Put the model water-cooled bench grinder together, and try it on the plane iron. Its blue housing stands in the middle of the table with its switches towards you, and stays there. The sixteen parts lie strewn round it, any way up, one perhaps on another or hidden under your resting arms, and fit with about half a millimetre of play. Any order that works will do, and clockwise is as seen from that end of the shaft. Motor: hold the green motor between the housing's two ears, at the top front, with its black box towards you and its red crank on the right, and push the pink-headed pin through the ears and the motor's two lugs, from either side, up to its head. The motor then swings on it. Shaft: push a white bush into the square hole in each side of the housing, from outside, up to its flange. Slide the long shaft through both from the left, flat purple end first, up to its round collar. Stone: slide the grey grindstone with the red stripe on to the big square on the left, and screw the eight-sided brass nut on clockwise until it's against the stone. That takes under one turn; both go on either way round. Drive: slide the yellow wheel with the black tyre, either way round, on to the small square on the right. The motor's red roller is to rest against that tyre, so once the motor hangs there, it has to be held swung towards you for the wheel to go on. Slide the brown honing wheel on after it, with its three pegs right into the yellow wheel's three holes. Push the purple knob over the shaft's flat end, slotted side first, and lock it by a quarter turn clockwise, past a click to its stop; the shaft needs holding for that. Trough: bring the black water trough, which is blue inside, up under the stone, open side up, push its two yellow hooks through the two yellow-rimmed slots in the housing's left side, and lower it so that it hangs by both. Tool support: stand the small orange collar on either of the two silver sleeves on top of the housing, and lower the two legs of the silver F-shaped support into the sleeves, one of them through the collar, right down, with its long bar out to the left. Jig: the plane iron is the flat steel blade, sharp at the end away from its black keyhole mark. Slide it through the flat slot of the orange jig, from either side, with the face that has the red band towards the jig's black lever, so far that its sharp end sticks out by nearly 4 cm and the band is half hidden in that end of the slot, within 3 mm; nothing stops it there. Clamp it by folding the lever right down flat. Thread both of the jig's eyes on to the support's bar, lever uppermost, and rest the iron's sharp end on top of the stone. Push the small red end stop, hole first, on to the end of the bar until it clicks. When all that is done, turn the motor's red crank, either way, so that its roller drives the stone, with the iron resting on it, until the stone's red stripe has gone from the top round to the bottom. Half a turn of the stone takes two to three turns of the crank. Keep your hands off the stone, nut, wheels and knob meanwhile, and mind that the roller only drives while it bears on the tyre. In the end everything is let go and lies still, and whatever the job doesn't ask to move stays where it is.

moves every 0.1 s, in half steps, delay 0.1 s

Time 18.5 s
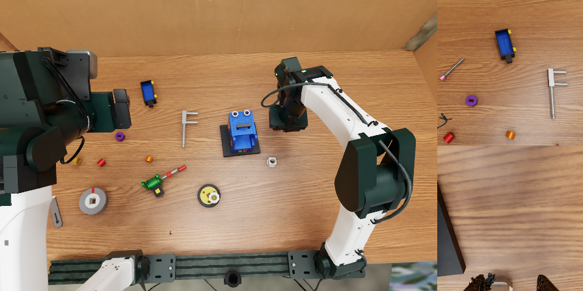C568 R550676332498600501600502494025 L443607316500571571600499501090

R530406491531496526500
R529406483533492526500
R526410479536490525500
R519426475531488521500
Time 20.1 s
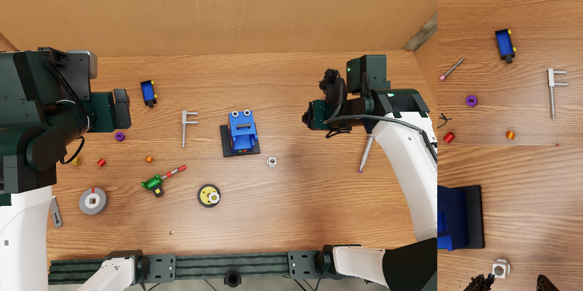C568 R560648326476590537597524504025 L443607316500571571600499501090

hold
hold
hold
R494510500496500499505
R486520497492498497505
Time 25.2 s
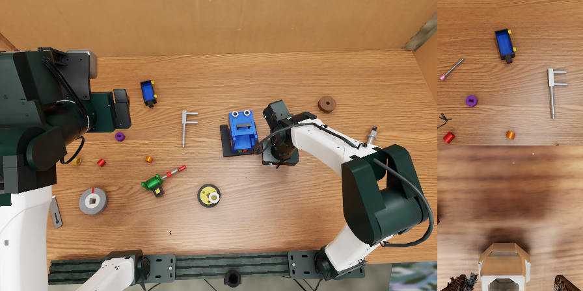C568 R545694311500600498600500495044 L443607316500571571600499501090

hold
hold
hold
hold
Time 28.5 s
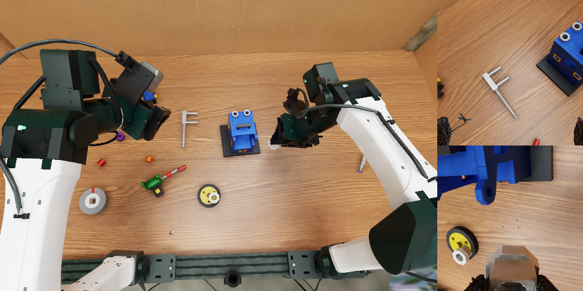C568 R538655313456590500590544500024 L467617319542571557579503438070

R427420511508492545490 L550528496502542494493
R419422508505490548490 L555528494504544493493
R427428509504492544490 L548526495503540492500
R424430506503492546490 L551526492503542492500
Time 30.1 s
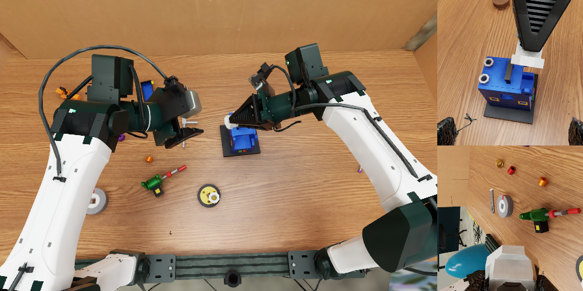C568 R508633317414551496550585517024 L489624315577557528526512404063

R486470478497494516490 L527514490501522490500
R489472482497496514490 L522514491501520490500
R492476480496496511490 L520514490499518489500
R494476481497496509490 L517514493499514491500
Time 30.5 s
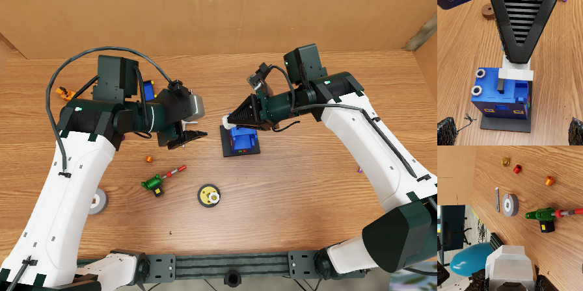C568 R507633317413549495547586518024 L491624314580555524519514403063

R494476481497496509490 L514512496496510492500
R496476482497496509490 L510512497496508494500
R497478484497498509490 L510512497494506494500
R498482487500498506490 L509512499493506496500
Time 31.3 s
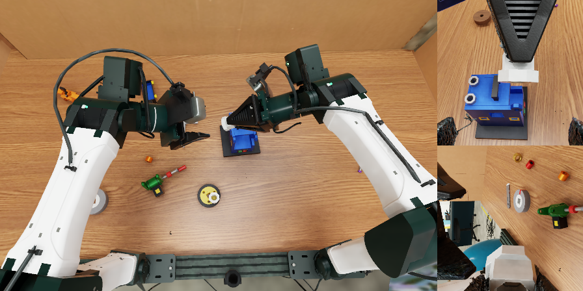C568 R506629315411544493543589517024 L493626313583552520514514402063

L501500498
hold
hold
hold
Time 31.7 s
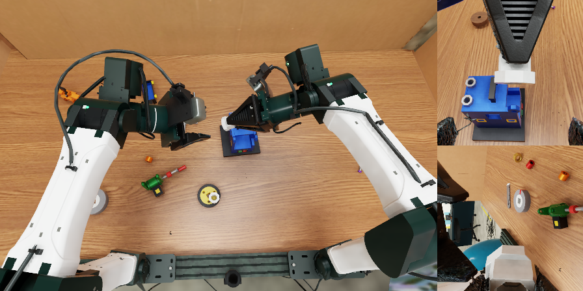C568 R506629315411544493543589517024 L493626313584552519514513402063

L510504501
L522508503
L530512504499500504500
L530516504496498505500
L524520510496494505500
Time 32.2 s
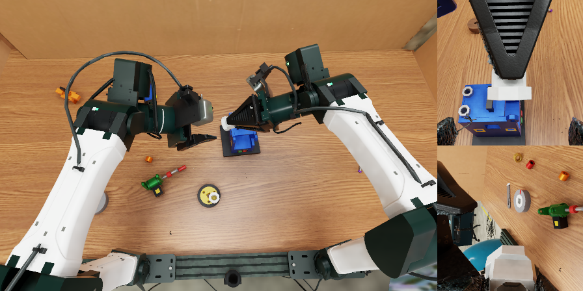C568 R506629314411544493543589517024 L498626312585551517511515402063

L517524512494492504500
L513524513494492506500
L511522512494492504500
L509518511496494505500
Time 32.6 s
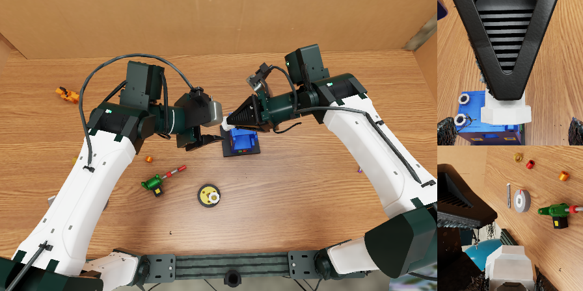C568 R506629314411544493543589517024 L502628313584551517511515402063

L507518511494494504500
L509518511497494503500
L511516512497494503500
L506516508496494505500
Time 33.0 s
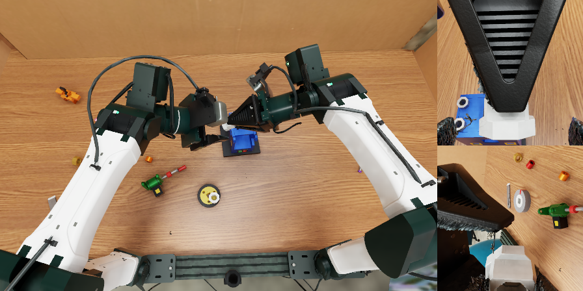C568 R506629314411544493543589517024 L504630314584551517511515402063

L499512508496494505500
L497510509497494503500
L497508509499494504500
L497508509499494504500
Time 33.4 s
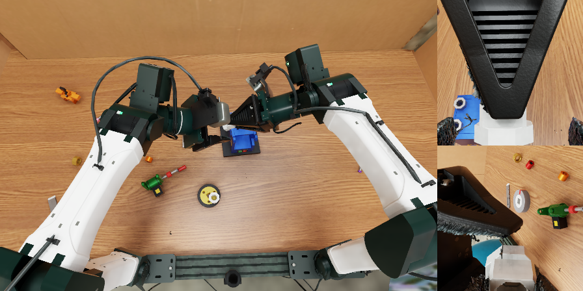C568 R506629315411545493543589517024 L505631313584552517511514402063

L495508509499494504500
L496508507
L498506506
L499502504
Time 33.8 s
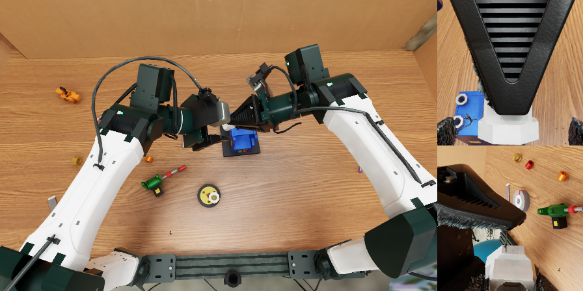C568 R506629315411545493543589517024 L504632314583553518513513402063

hold
hold
hold
L500498500500500500460
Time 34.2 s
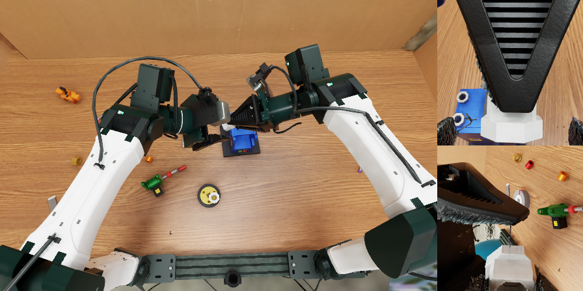C568 R506629315411545493543589517024 L504632315583553518513513402063

L500498500500500500460
L500498500500500500460
L500498500500500500470
L500498500500500500470
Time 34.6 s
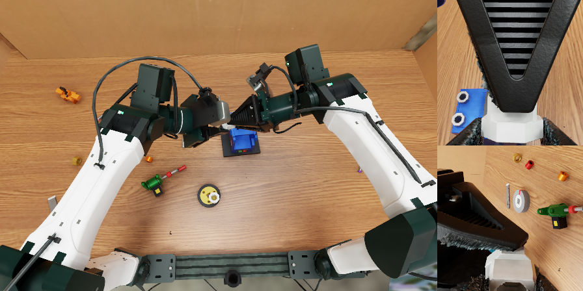C568 R506629315411545493543589517024 L504632315583553519514513402031

L500498500500500500470
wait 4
R500500500500500500514
R500500500500500500512
R500500500500500500510
hold
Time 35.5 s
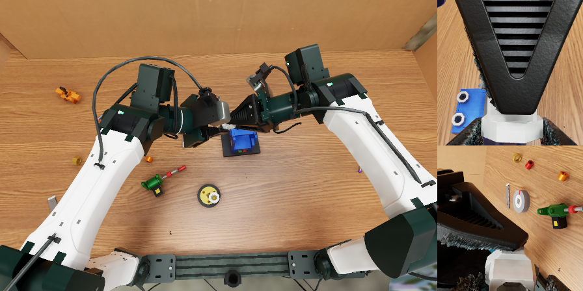C568 R506629315411545493543589517035 L504632315583553519514513402031

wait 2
R512496502
R524490504
R532484507
R534474518508502503500
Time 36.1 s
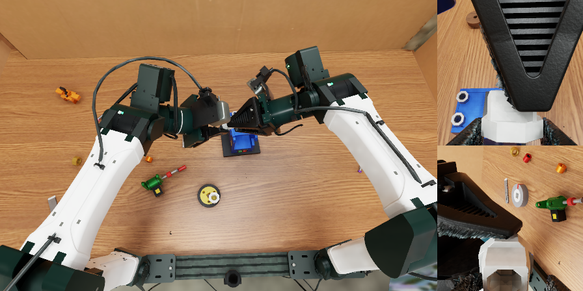C568 R507630313411546491544588515035 L504632315583553518514513402031

R531472519509502505500
R528474516507500504500
R525476515504500506500
R519476517506498506500
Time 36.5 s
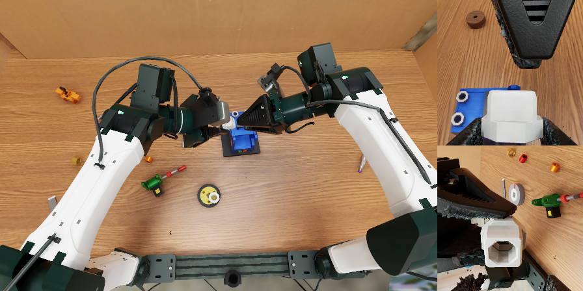C568 R513628313412547493546588514035 L504632315583553518514513402031

R518482517504500506500
R517486518502500507500
R519488519500500506500
R516488520500500506500
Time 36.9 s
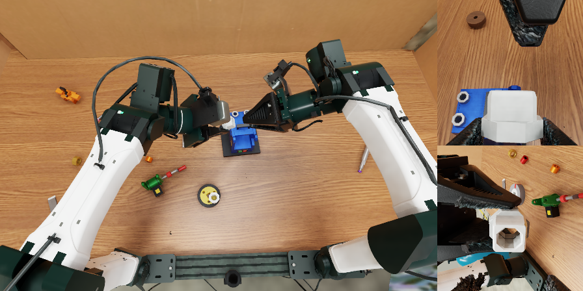C568 R516625313412547493546587516035 L504632315583553519514513402031

R510492520502500507500
R504494518500500506500
R503496516
R503496516
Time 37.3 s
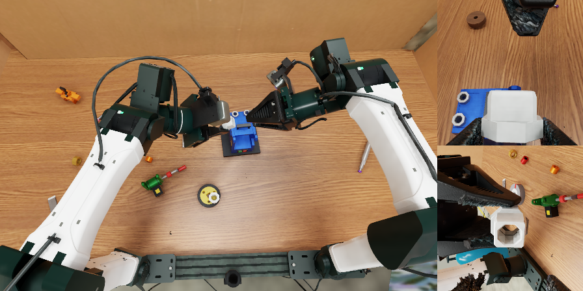C568 R517624313412547493545587518035 L504632315583553519514513402031

R502496518
R502498513
R502496507
R501496503
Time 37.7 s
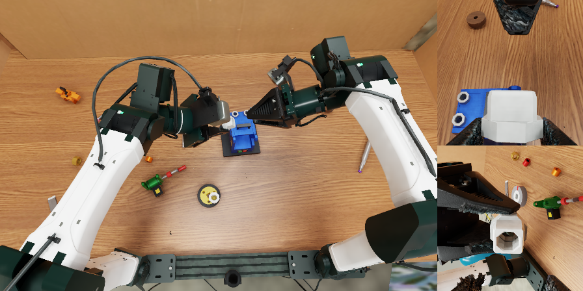C568 R518624315411545493544588517035 L504632315583553519514513402031

hold
hold
hold
hold
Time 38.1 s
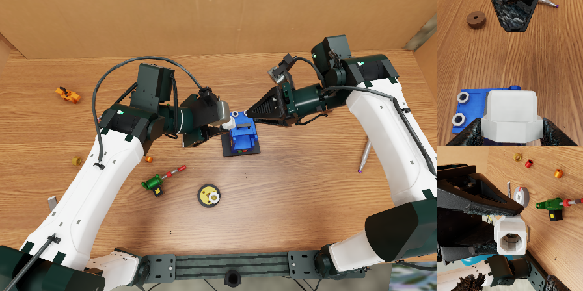C568 R518624315411544493543589517035 L504632315583553519514513402031

L500508506499500502490
L498518512498500506490
L492542525495496513490
L485560537493494521490
R495508496501498496500 L479574542493496525490
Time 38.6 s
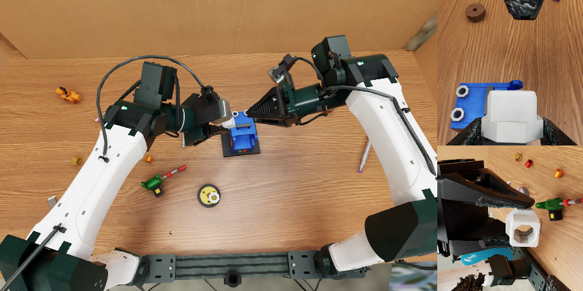C568 R518624316411544493543589517035 L504636317580557517514510402031

R490514492502496494500 L477580543494498530490
R487518487503494492500 L478576539497498528490
R481534481505492487505 L475576536498500529490
R473548474507490479505 L472578533498502531490
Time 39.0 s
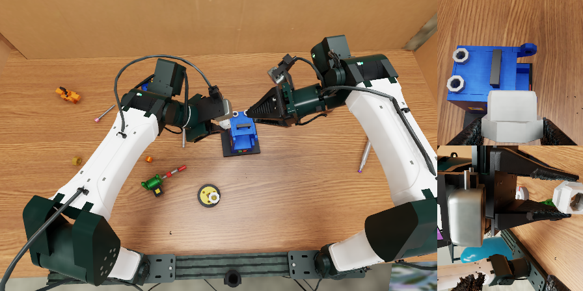C568 R517624315411545493543588518036 L502649323571569514515505401031

R473558467508488477500 L473578531496502530490
R474566459510488472500 L476582528497504528490
R472570452515488467500 L478586520497506527490
R476562454517488468500 L482576515497506522490
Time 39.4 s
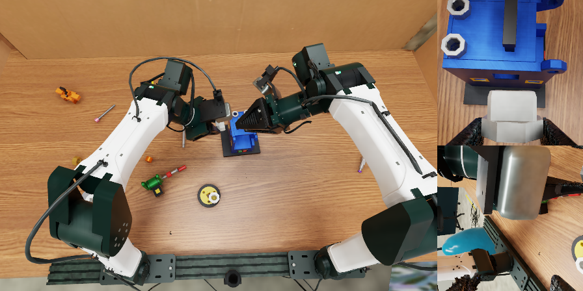C568 R512633312416553488549583525040 L499662327560579509514502401031

R479564450518488466505 L490566511499504516490
R482570454521490465505 L501558511500504513490
R485564457517492468500 L506544508503504510490
R490566456520492467500 L514536503502504507490
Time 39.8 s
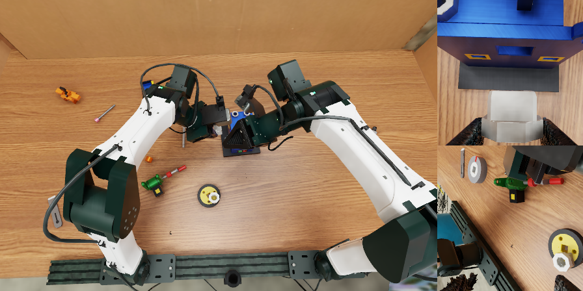C568 R506643305425565486557573537044 L498672329553584507513500401031

R492570457526492467500 L518526502
R495558460523494470500 L516520501
R498560457526494469500 L513516500
R499564460532494469500 L510510501
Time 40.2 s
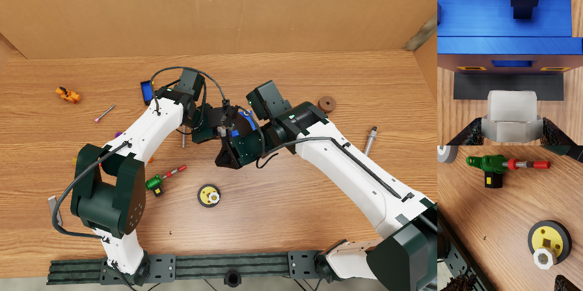C568 R502652298435575488562561549044 L500676329552585506510501401031

R503552465526496473500 L508506503
R505556466529496472507 L505506504
R505560466535496472507 L502504505
R505566453542494470505 L502504505
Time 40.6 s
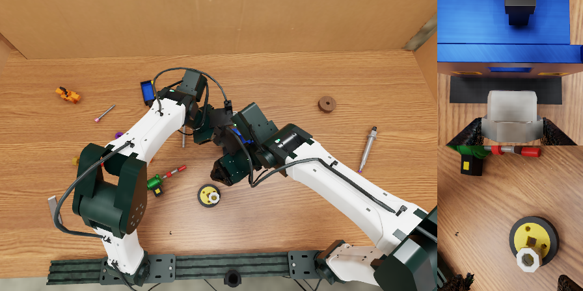C568 R499661292445583495564547561049 L501676328551586506511500401031

R511564455544496471500 L502504505
R519544475536502476500 L502504505
R522536484534504480500 L501504503
R521530488535504485500
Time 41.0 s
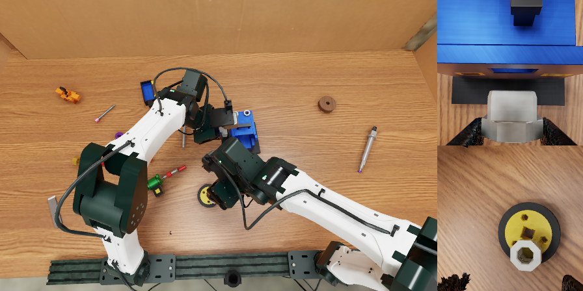C568 R498670284454589505563528572052 L502676329551586506511501401031

R518528483532502486500
R519522488527504488500
R519518494527506490500
R519514494523506493500
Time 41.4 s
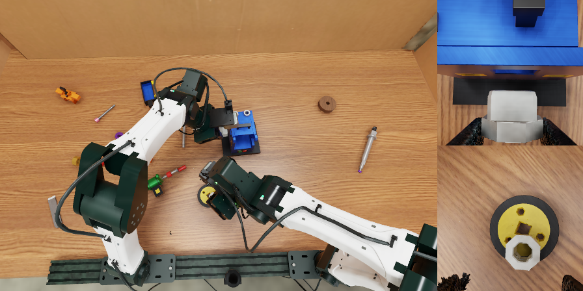C568 R498674280458590515561516577052 L502676329551586507511501401031

R519512494523506493500
R517510493523506495500
R516508495520506496500
R518508498518506496500
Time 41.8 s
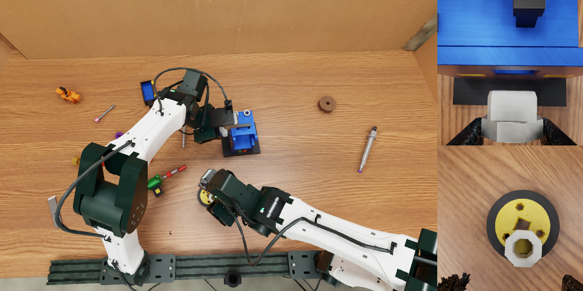C568 R499677278460589522560508579052 L502676329551586507511501401031

R518508498518506496500
R515504499516506497500
R515500501513508498500
R513498505510508501500
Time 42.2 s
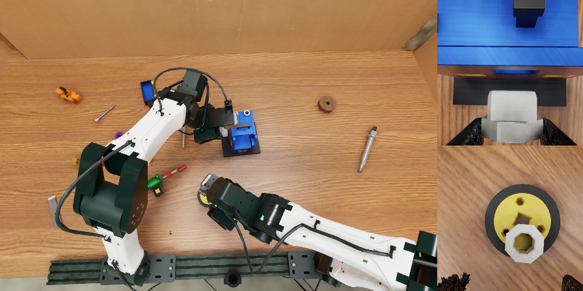C568 R499678277461589525560503580052 L502676329551586507511501401031

R511498504510508501500
R514498503508506501500
R514498503508506501500
R509498503506506500500
